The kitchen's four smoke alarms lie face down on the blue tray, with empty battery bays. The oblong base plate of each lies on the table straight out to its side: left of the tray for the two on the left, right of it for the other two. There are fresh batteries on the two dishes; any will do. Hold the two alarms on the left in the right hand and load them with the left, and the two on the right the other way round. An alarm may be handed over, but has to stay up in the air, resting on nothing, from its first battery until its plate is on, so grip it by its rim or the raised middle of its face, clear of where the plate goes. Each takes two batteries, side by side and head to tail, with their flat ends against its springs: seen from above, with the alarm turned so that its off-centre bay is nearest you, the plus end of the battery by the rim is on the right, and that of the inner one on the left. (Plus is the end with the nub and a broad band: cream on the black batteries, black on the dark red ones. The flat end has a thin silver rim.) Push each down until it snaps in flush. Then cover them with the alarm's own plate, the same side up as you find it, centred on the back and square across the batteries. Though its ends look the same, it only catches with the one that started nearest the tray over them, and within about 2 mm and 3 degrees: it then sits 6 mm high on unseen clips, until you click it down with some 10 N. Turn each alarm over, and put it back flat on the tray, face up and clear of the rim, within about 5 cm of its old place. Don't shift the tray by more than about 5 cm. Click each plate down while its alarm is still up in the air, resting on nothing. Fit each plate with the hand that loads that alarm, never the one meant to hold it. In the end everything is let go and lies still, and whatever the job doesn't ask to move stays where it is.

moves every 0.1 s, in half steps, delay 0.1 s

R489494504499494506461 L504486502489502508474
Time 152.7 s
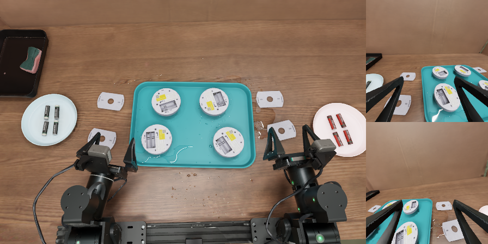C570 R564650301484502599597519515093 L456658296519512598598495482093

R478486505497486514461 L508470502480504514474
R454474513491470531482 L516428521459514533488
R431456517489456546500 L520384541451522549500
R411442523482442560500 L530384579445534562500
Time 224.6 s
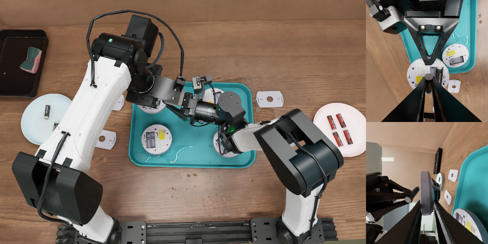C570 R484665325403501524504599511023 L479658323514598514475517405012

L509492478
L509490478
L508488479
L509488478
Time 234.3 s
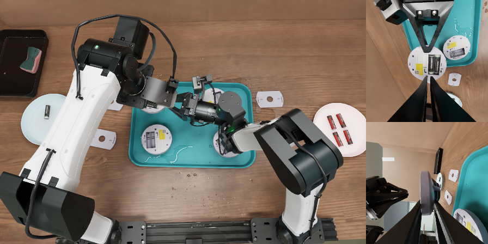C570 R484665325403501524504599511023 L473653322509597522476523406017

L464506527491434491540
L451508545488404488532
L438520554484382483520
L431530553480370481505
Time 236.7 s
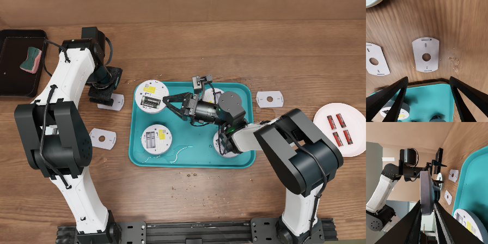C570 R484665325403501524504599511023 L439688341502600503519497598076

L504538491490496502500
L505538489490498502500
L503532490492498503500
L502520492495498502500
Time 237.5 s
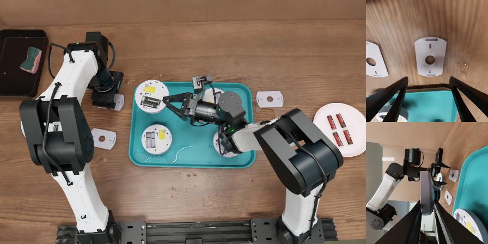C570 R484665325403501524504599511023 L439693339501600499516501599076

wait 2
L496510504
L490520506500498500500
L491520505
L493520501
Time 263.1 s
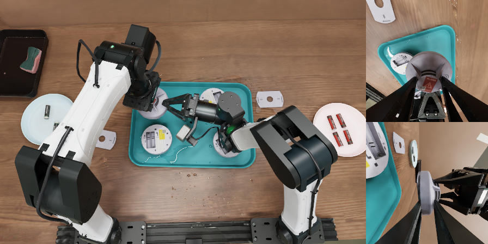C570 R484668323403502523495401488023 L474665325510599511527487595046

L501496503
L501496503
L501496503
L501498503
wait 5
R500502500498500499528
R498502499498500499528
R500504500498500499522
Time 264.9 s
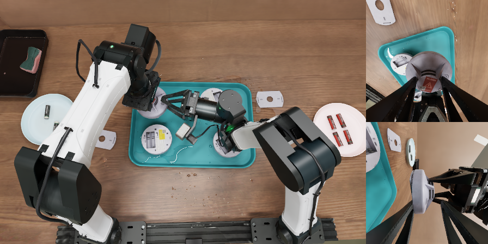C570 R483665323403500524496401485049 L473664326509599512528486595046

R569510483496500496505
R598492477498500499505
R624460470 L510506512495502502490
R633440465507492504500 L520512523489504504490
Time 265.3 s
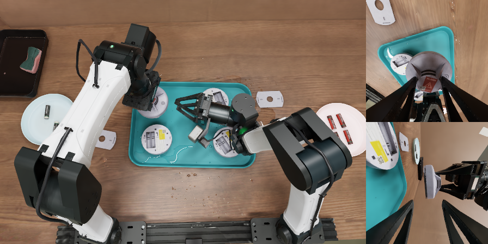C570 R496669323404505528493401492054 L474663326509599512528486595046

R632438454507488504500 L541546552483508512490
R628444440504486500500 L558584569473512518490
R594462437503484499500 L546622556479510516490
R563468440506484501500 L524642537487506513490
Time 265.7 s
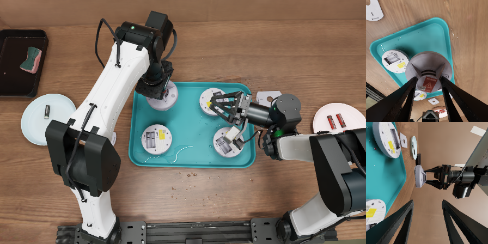C570 R517661321405503531494401491054 L481666333507600505533493594046

R527484453506484501500 L497628510493500510490
R510494467503488499500 L484624488490498511490
R501494476503490499500 L479606474486498511490
R500494482504494500500 L480586472486498511490
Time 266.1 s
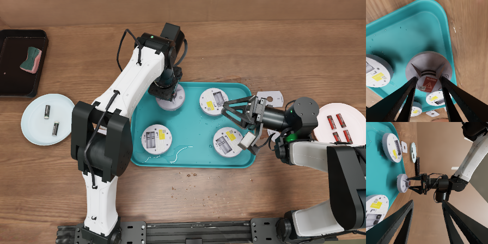C570 R525657315404502526495401490054 L486684339505600505536494593046

R501494485506496501500 L482564478487498509490
R503496486 L483552480488498510490
R503498490 L485548481489498508490
R501498494 L485546481489498508490
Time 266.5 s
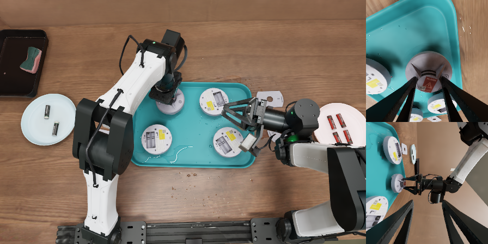C570 R525657314403502525495401489054 L486688339504600503536495593046

R501496498 L484546479489498508490
L484544479488498510490
L484528479488498510524
L486504482490498506524
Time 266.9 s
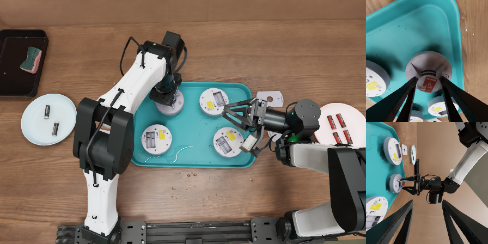C570 R525657313403501524496401488054 L485690338503600502536497593047

L490494488496500504520
L495492497
L496492503
L496492503
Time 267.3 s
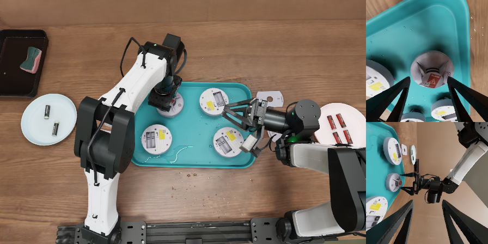C570 R525657313403501524496401488054 L484691336501600499536500593068

L496492503
L496492503
L498492504
L500494504
L500494504
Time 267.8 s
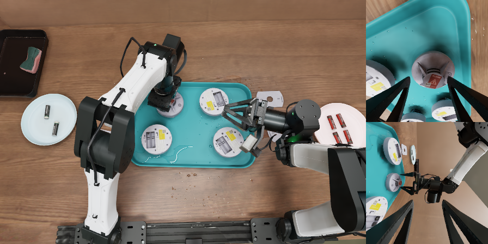C570 R525657313403501524496401488054 L484691336501600499536501593068

L500494504
L501496503
L499496502
hold
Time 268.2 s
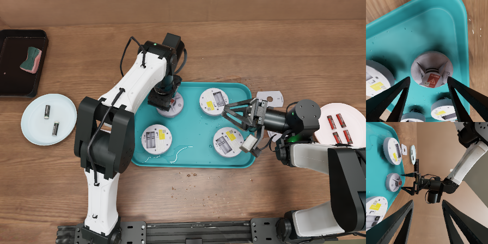C570 R525657313403501524496401488054 L484691337501600499536500593068

hold
L497482501499498497500
L496468503
L506438487502520496500
L513416469502542496500
L515418438504580496500
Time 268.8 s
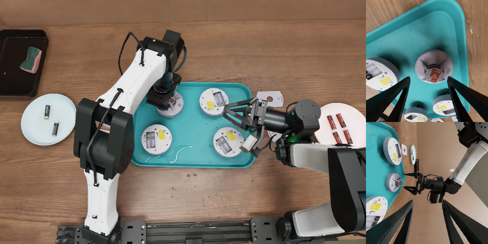C570 R525657313403501524496401488054 L483686334499600496539504592068

L519428420508610493500
L511456392503632495500
L501482380498642499500
L495512379496646500500
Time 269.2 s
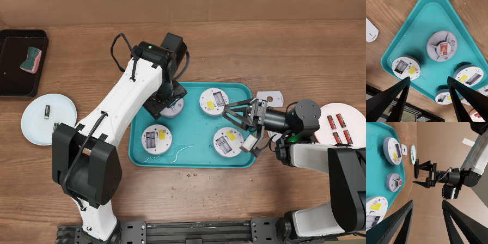C570 R525657313403501524496401488054 L485673323501600500573499568068

L490528379496646500500
L493552414496606500500
L495566451496566500500
L499554475493534501500
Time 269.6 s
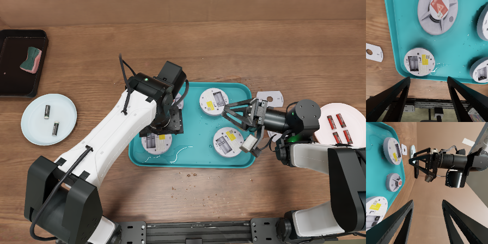C570 R525657313403501524496401488054 L485676306501600501600499505068

L496536476492520503500
L500524482493512501500
L499522484493508501500
L499522484493506501500
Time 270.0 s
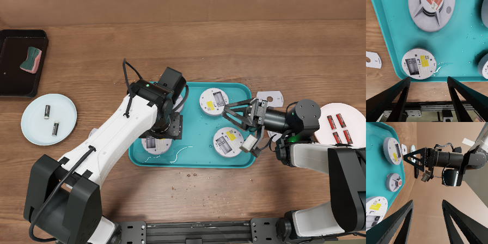C570 R525657313403501524496401488054 L484679304501600501600499495068

L499522484493504501500
L500518487496502500500
L502512492
L500508496
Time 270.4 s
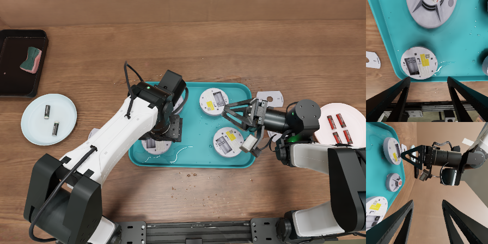C570 R525657313403501524496401488054 L484681303500600499600500494068

L501504498
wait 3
L498512504498492499500
L496520509498484499500
L494536508497476501500
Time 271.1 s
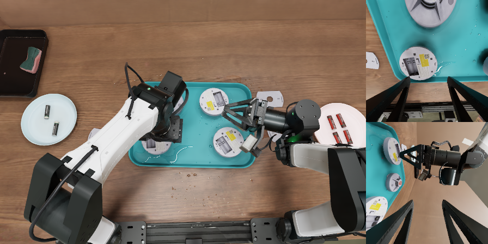C570 R525657313403501524496401488054 L484682303501600499600499494068

L492542507497472501500
L490540506497470501500
L489528504497474501500
L489522504497480501500
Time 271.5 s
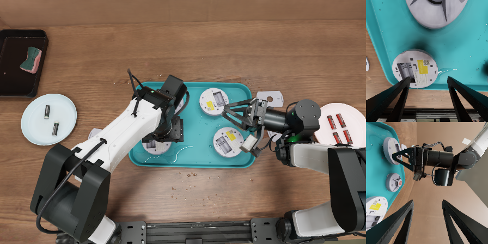C570 R525657313403501524496401488054 L485688304501600499600499501068

L489520504497486501500
L489522504497488501500
L490522502497490501500
L492516503499490502500
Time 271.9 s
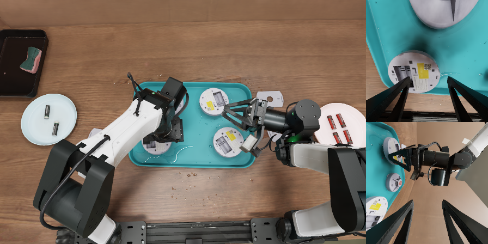C570 R525657313403501524496401488054 L485691304501600498600499507068

L490514502499492502500
L490514502499492502500
L490512502499492502500
L490508502497492501500
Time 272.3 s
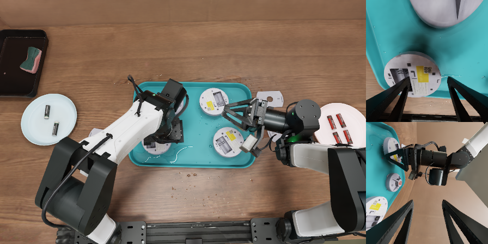C570 R525657313403501524496401488054 L485693304501600498600499507068

L492504503499494502500
L492502503500494500500
L492502503500494500500
L492502503500494500500
L494500504500494500460
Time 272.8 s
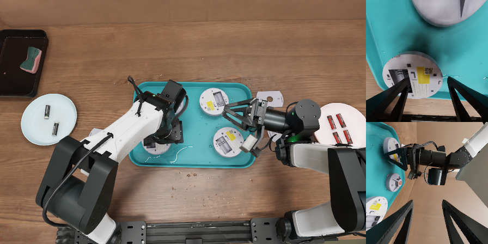C570 R525657313403501524496401488054 L484694304501600498600500508068

L496500503500496500460
L497500501500498500460
L497500501500498500460
L497500501500498500460
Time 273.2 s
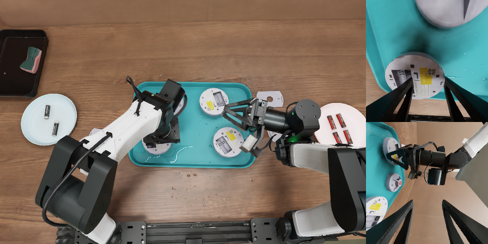C570 R525657313403501524496401488054 L484694304501600498600499510053

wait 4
L498480504
L496460504501500503490
L499416524504482500490
L508376551513464497490
R488504505 L511374590525430494490
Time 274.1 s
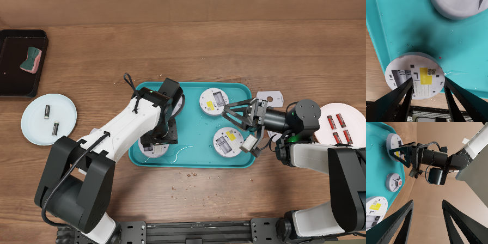C570 R525657313403501524496401488054 L482690303498600491599503515053

R476506513 L507394604529402492490
R448516524 L496418603524384492490
R424526536 L490438598518376491490
R409536540 L486450591514374489490
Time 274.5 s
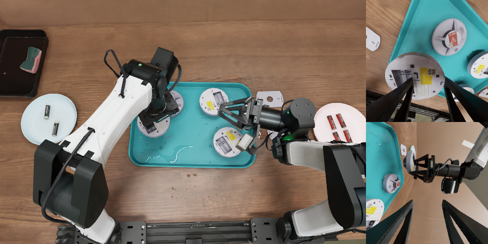C570 R520657314402501522496401486054 L481675318504600503581495558053

R404540542498508499500 L482448587512374488490
R405542535496510498500 L487442567512404490490
R408544533496510498500 L492440547512432495490
R429536525498510499500 L500454527508464497490
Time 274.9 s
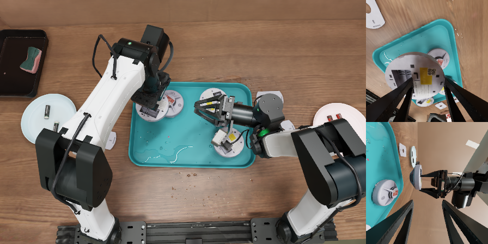C570 R504662318402501520496401488054 L478669329505600509537490592053

R449530522498510499500 L504468520508480497490
R472522515498510499500 L502478514507492499490
R485516513498508499500 L501482512506496501490
R491514509 L504482511
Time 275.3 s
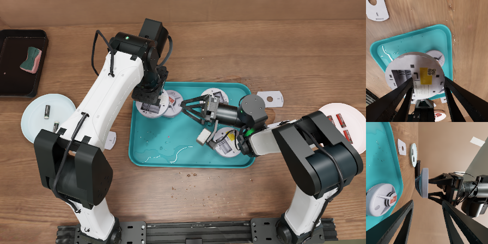C570 R497665319403501522496401488054 L477667331505599510526489596053

R492514507 L504482511506500501490
R491514505 L504484511
R491514505 L504488506
R494512504 L504494502
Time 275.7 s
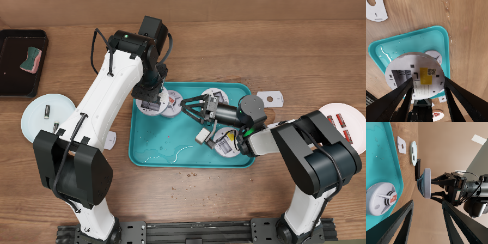C570 R496666320403502524495401488054 L477665332505599513525487596053

R496506503
hold
hold
hold
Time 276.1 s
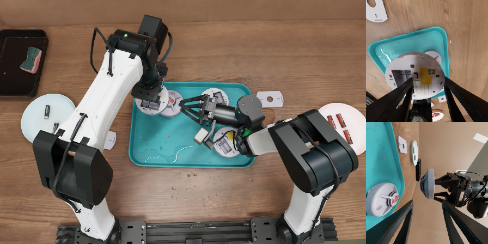C570 R496667321403502525495401489054 L477664332504599513525486596053

hold
R490500502501498498496
R480498504
R470496507
R467498508
R469500509
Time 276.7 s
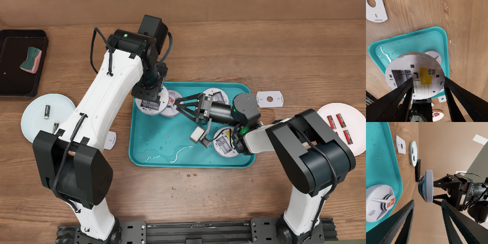C570 R492666321403502523495401488051 L477664332504599513525486596053

R478502509
R482504509
R485504508
R486506506
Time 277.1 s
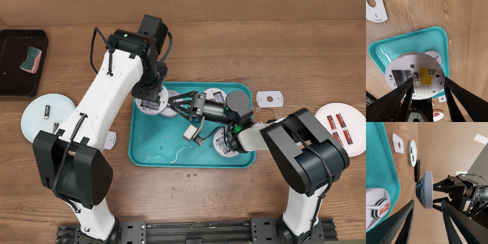C570 R488666322403502524495401488051 L477664332504599513525486596053

R486504506
R486506506
R486504506
R491506505
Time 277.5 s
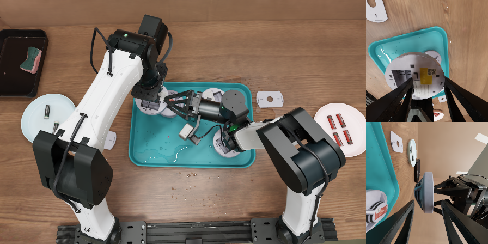C570 R485666323403502524495401488051 L477664332504599513525486596053

R496506503
R499506502
R500504500
R500504500
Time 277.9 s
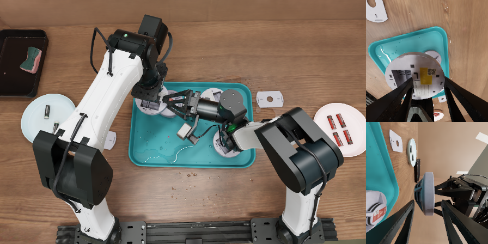C570 R484666323403502524495401488051 L477664332504599513525486596053

hold
R500502500500500500460
R500500500500500500460
R500500500500500500470
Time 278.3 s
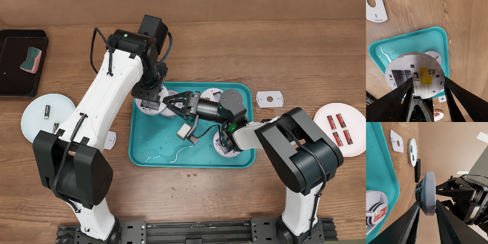C570 R484666323403503524494401488027 L477664332504599513525486596053

R500500500500500500478
R500500500500500500478
R500500500500500500478
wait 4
L500500500500500500517
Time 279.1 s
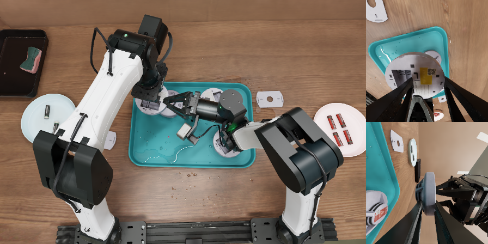C570 R484666323403503524494401488023 L477664332504599513525486596053

L500500500500500500517
L500500500500500500515
R500496500
R500494500
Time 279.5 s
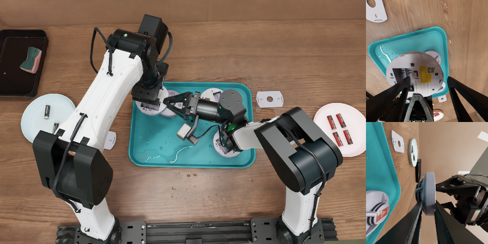C570 R484667323403503524494401489023 L477664332504599513525486596069

R500496500
R500496500
R500496500 L496476496
R500496500 L490452493
R500496500 L446448491504522502500
R500496500 L402458485505542503500
R500496500 L355482478504562504500
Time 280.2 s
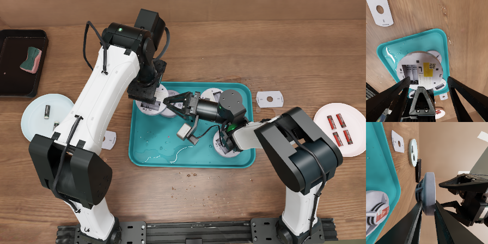C570 R484667323403503524494401489023 L473659331504599512529488595069

R500496500 L337498469507578508500
L341526471506592510500
L348542474505600512500
R500496500 L351554471503604513500
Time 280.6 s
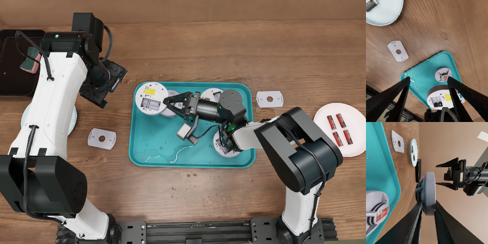C570 R484667323403503524494401489023 L445660329502599513555488583069

L353556468503604513500
L357556456505604513500
L361562447505604513500
L368570433502604514460
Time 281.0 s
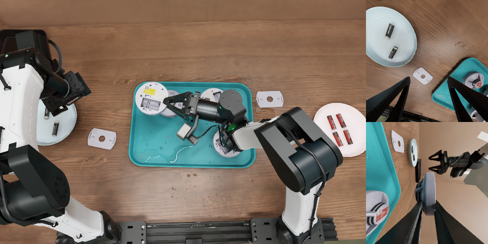C570 R484667323403503524494401489023 L418669325500599515585492552069

L373574427500602513460
L404590433497586510478
L430602443497572505500
L470594461496550498500
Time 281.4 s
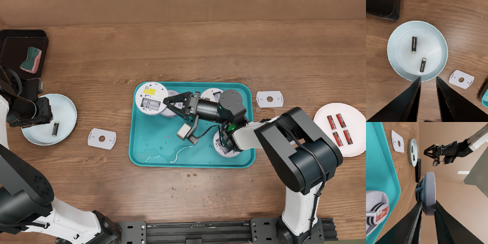C570 R484667323403503524494401489023 L395680315497599517599500515028

L493578474498532495500
L509548487500520496500
L514528489501512494500
L512518490499506493500
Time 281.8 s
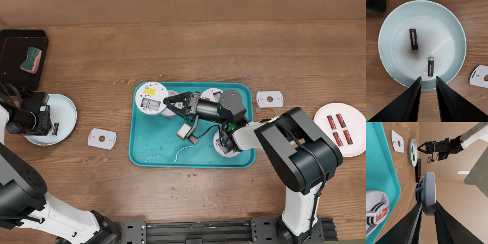C570 R484667323403503524494401489023 L391689312498599516600502500027

L511516492501504494500
L511516492501502494500
L511516492501502494500
L508512493501500494500
